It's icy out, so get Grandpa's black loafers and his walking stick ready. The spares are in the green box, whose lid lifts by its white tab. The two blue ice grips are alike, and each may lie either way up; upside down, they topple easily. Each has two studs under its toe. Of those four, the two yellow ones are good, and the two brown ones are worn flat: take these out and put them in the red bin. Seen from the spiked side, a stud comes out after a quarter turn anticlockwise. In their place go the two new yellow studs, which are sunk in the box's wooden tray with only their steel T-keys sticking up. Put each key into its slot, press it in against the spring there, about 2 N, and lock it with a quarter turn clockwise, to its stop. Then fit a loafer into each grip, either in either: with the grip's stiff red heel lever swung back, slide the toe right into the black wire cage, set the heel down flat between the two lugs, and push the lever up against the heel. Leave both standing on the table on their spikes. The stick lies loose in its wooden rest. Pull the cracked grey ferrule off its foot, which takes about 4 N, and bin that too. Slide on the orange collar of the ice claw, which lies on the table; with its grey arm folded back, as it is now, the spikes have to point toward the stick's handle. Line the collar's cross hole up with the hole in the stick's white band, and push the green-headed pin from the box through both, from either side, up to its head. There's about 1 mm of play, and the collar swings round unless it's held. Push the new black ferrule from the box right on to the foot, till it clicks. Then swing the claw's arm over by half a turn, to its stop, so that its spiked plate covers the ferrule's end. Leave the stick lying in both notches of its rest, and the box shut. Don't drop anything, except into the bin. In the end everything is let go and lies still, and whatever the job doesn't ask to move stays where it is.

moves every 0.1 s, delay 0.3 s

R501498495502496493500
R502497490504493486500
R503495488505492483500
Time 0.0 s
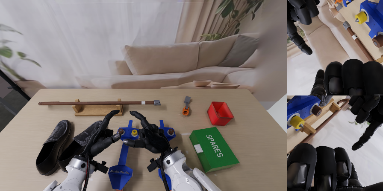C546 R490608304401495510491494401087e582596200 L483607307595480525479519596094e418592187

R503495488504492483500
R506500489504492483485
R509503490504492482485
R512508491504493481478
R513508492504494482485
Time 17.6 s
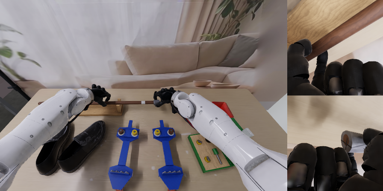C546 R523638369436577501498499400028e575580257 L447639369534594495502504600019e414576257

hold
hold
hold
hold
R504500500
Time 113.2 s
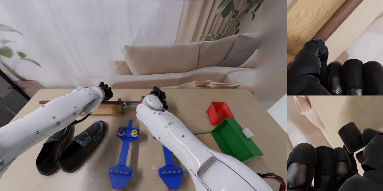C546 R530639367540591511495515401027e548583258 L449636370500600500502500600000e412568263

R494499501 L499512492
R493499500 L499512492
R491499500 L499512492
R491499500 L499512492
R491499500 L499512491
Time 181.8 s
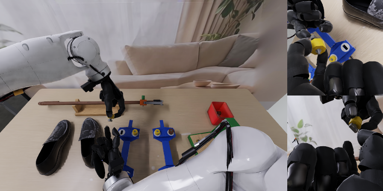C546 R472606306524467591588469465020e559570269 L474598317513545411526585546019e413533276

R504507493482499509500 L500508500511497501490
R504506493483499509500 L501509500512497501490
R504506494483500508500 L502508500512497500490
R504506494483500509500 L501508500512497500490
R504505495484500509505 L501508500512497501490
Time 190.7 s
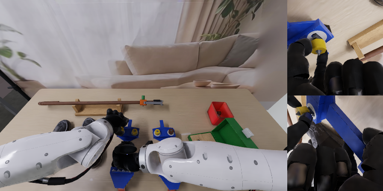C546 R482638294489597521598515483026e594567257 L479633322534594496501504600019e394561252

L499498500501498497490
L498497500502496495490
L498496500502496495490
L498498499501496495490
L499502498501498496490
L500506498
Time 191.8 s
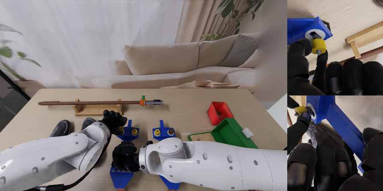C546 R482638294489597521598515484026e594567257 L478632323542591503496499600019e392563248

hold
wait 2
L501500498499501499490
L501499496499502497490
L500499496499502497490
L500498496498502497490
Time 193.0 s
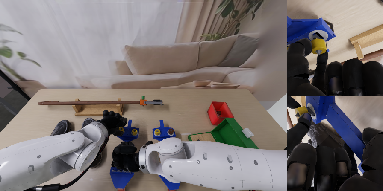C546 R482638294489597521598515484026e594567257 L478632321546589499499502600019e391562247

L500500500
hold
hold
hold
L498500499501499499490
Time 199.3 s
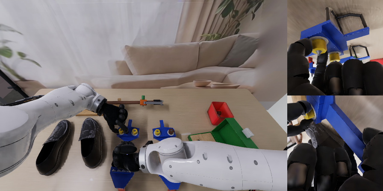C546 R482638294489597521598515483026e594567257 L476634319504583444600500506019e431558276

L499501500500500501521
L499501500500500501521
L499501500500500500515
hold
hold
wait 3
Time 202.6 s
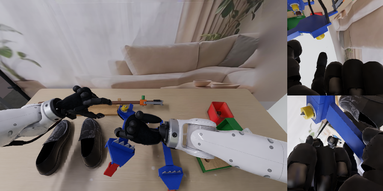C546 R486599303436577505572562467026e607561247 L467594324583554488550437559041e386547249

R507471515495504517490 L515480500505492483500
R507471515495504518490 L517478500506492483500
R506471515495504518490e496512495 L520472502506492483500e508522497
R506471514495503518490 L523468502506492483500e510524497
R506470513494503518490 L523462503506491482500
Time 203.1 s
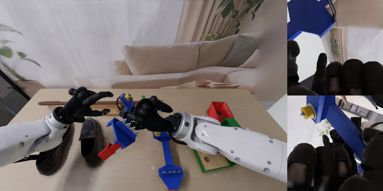C546 R489587308417556502550575458026e608564245 L472585325595531505522421557045e387553248

R506470514494504518490 L525460503506491482500
R505473512496503516490 L516475501504496490500
R505477510497503513490 L507492499501500497500e504511496
R505481509497502511490 Le501509493
R503487505499501507490
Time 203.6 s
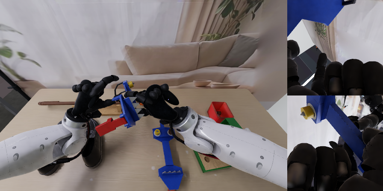C546 R492572315403525503520582447026e605569244 L483568326598500522489414549045e392563249

R502489504499501506490
R502489505498502506490
R502489505499502506490
R502489504499501506490 Le501508494
R502489504499501505490 Le501509493
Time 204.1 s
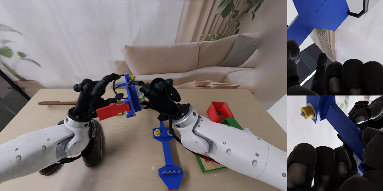C546 R494566317401513504508581442026e603571244 L483568326598500522489414549045e393565248

R503490504499501505490
R502490504499501505490
R501492503500501504490
R501495502
R502497502
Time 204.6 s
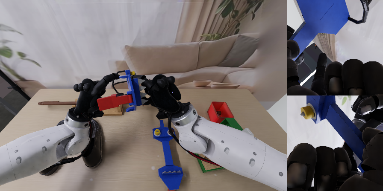C546 R494563319400505505501580440026e602572244 L483568327598500522489414549045e394567246

R502497502
R502497502
R501498502
hold
hold
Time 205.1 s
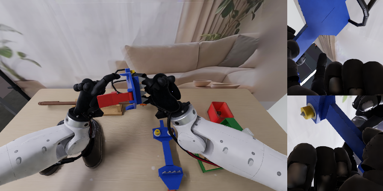C546 R495562319400503506499580440026e601573244 L483567327598500522489414549045e394567246

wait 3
L508499503
L515499505
L516499506
L512500505
L510500505e509509501
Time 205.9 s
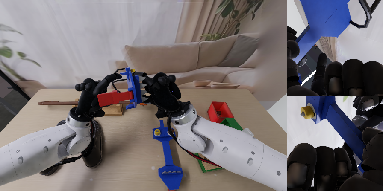C546 R495561319400503506499580441026e601573244 L486567327598500522489414550045e395568247

L508500504e508510499
L505500504
L505500503
L506500503
L506500503
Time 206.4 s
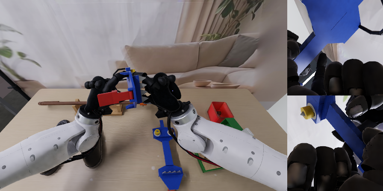C546 R495561319400503506499580441026e601573244 L491567329598500521489414549045e399571248

L503500502501500500460
L501500501501500500460
L499500502501500500475
L498500502501500500475
L498500502500499500475
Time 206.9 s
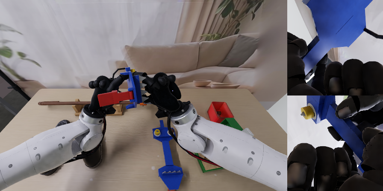C546 R495561320400503506499580441026e601573244 L494567329598500521489414549028e401572249

L498500502
L498500501
hold
hold
hold
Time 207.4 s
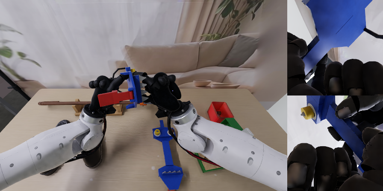C546 R495561320400503506499580441026e601573244 L494567329598499521489413549028e401572250

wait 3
R500500499500500500517
R500500499500500500517
R500500499500500500515
R500502501 L502499499
R501502501 L502499499
R501502501 L502499499
hold
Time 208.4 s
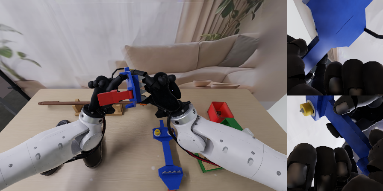C546 R495561319400502506498581441037e602573244 L493568330598500522489414549028e401572249

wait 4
R514498498501499498500
R529495496503499496500
R527493497503500497500
R511487493507498493500
R500482488511496488500
R497480489511496488500 L485500499500501505490
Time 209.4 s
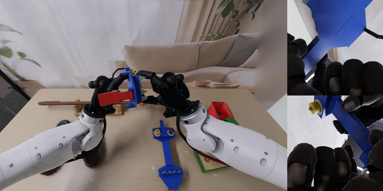C546 R503560319400507506502582442038e607568242 L494567330598500522489414549028e400572249

R496483489510497489500 L470500498500502511490
R495486490509497490500 L463500499500501513490
R494487489509497490500 L465499497500502513490e474479481
R493489487510496489500 L464499495499503514490e475478480
R495492488508497491500 L470498498500501510490
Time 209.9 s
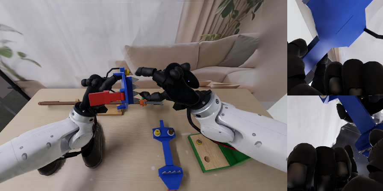C546 R502554314404527504523587457038e612561241 L484568329597511520500413549028e394566246

R494494487509497490500 L475499498500501512490
R492496483511496487500 L477500496499503516490
R490495481513496486500 L474498496500503518490
R490496481513496485500 L478497496500503518490
R490496480512496485500 L481498496500502517490
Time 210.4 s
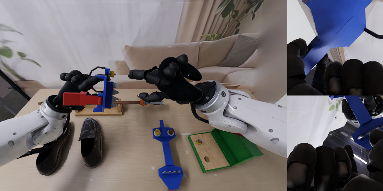C546 R499552308411546505543586473038e615555241 L470568327593534514523416549028e384556239

R490496480512496486500 L483497496500502517490
R490496479513495486500 L485497495500503518490
R490497480513495485500 L486496496500503517490
R490498480513496485500 L487496496500503517490
R490499480513496485500 L488497496500503517490
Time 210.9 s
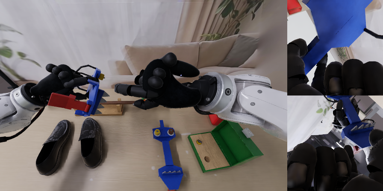C546 R494552299426567513566575494038e616549242 L461569325578562509552429547028e378545234

R489502479513495485500 L489497496501502517490
R489503479513495486500e494498510 L489499496501502517490
R489509479513495486500e493500511 L491503496500503517490
R489512479512495486500 L492505496500503517490
R491522481510496487500 L495510497500503516490
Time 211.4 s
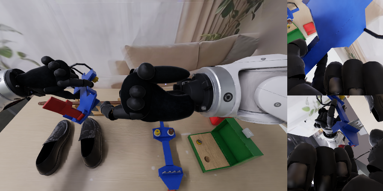C546 R490554291447581526584552513038e615545245 L456569322555583505574449544028e376540231

R492530483510496488500 L498514497500503514490
R494529486507496491500 L500513497500502510490
R495530489504497494500 L504519498500501507490
R497535492502498495500 L507528499500501506490
R497538492501498496500 L509534497499501506490
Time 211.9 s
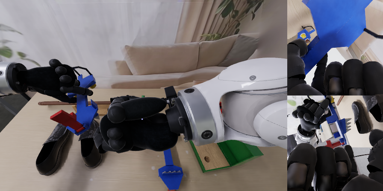C546 R486564284463584539592529525038e613546249 L453575321531595502587470540028e376538232

R497525493501498497500 L506523497499501504490
R498525494501499497500 L507522498499501503490
R498531495503499496500 L508527500500500503490
R497539493502498496500 L509535499499500504490
R497526494 L505524498
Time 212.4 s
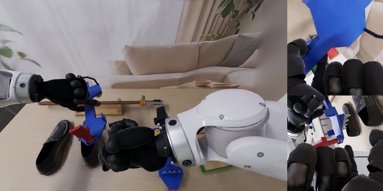C546 R485579283468584543594521528038e611550250 L456587320523597503590478538028e377541235

R498526494500499497500 L506523498499501503490
R498531495502499496500 L506528500500500504490
R498539493502499496500e493517499 L509534499499500504490
R498526494501499497500e495513498 L505524499
R498526494500499497500 L506523499499500502490
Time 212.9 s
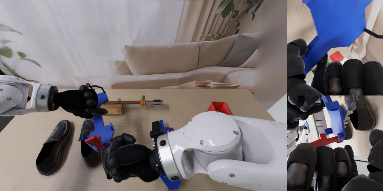C546 R485594282473584546594514530038e609554250 L460600320517599503591484537028e379544238

R498531496503499496500 L507529500500500503490
R498539494502499496500 L509535498499501504490e509518507
R498526494 L505524498499500503490e506514504
R499526495501499497500 L506522499499500502490
R498532496503498496500 L507527500500500504490
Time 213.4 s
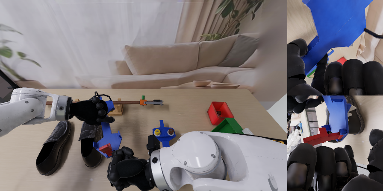C546 R484608280477583550595507532038e607560250 L463612320512599502593488536028e382548242

R497539493502498495500 L509534498499500504490
R498526494501499497500 L505524498
R499510496 L504525499499500503490
R499502499 L505527500500500504490
L507528498499500503490
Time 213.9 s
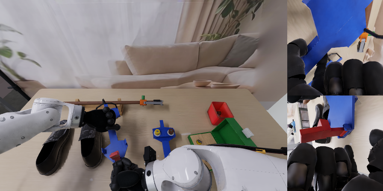C546 R483624279481583553594500533038e603564250 L467626319506600501593494535028e386555245

R499500498 L504523498
R499500498 L501519499499500501490
R499500498 L500516499
R499500498 L500513499
L500511499
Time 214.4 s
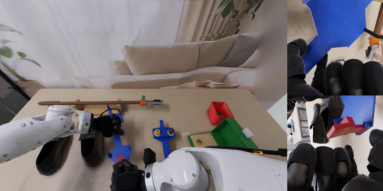C546 R483624279482583553594500533038e603565250 L469636320502600501594498535028e390559248

L500510499
L500509499
L499509499
L500510499
L500507499
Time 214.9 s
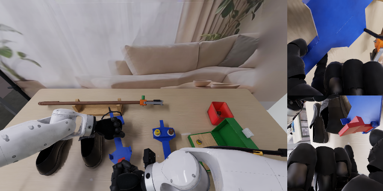C546 R483624278481583553594500534038e603565250 L470642320502600501594498535028e392561249

L500504499
hold
hold
hold
L499506499500500501490
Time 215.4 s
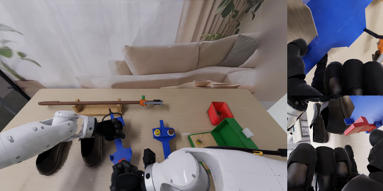C546 R483624278481583553594500534038e603565250 L470644320501600501594498535028e393562249

L499509499
L500510499500499501490
L500509500
L500508500
L499507500
L500507499
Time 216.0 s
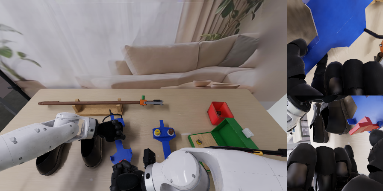C546 R483624278481583553594500534038e603565250 L470647320500600501594499535028e393563249

L500506499
L500504499
hold
hold
hold
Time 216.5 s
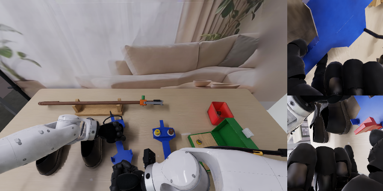C546 R483624278481583553594500534038e603565251 L470650320500600501594499535028e394565250

hold
R500506505
R499511508500499500500
R501514510
R501512509500499499500
R501509508
R501506507
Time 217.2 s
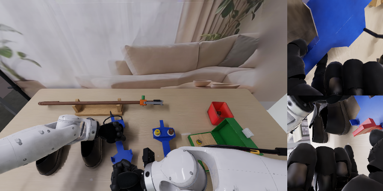C546 R483627280480583553594500535038e602566251 L470650320500600501594499535028e395565250

R501505506
R500506506
R500507506
R500507505
R500505503500500499461
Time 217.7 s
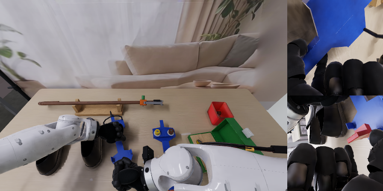C546 R482631282480583552593500536038e600566252 L470650320500600501594499535028e395565250

R501502502500500499461
R501501502500500499481
R501501502500500500481
R501501502500500500481
R501500502
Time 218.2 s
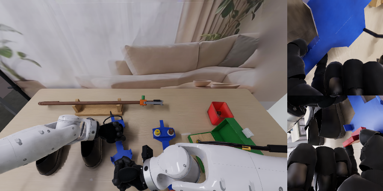C546 R482632283480583552593499536022e599567253 L469650320500600501593499535028e395565250

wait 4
R503501496502501500490
R504503491503501501490
R505505487503500502490
R506506484503499502490 L498500501
R506508482503499501490 L497500502
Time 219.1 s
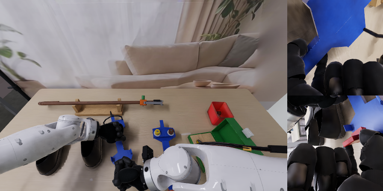C546 R483632283480581555594499535022e600567252 L470650319501600501594499535028e395565250

R505510480502499501490 L498500502
R505513480501499501490 L498500502
R506515479501499500490 L498500502
R506518479501499500490 L498500502
R506521479500499500490 L498500502
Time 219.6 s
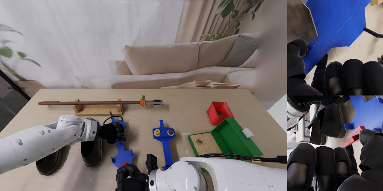C546 R485633279477575562594500535022e603568248 L470650319501600501594499535028e395565250

R506523481500499499490 L498500502
R507522486500500498490 L498500502
R507518491500500498490 L498500501
R505512495
R504510496501500499490
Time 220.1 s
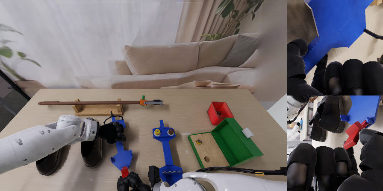C546 R485638274474571566593501536022e604569245 L470650319501600501594499535027e395565250

R503511496
R503513496501500500490
R503511497
R500504497
R498501496
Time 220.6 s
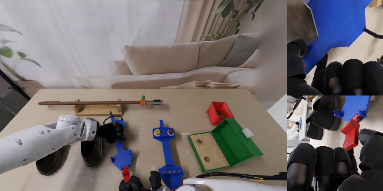C546 R487642272475570567593499536012e604571244 L469650320500600501593499535027e395565250

R500500500
hold
hold
hold
hold
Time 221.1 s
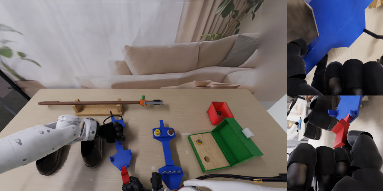C546 R488644272475569568593499536000e603571243 L469650320500600501593500536027e394565250

R500500499500500500540
R500500499500500500540
R499500499500500500525
R499500499500500500505
hold
hold
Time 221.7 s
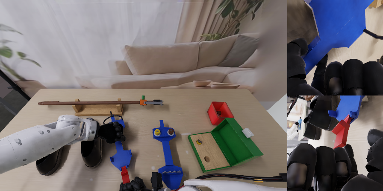C546 R488644272475569567593499536037e603571243 L469650320500600501593500535027e394565250

hold
R496495503499502501500
R494491506497504502500
R492488507496505503500
R492489507497505503500
R493494507498503502500
R495499507
